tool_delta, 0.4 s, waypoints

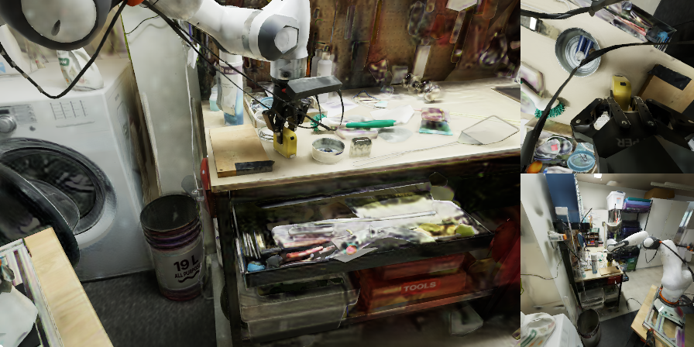R 67 375 764, 0 100 0, -84 0 -55, 34. Camera 416, 0 54 84, 100 1 0

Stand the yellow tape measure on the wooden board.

R501501448499500500466
